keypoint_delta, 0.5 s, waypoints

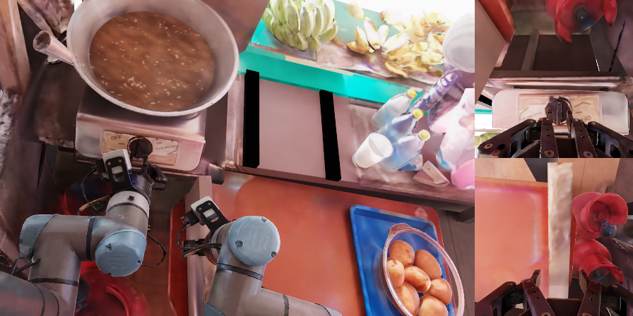R 214 901 244, -1 98 21, -100 1 -8, 65. L 44 881 427, 6 54 84, -100 0 7, 25. Camera 1065, 27 85 45, 95 -30 0

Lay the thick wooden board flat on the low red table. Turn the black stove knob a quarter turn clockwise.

R499512502505500501497500500 L501507511505500500496500500
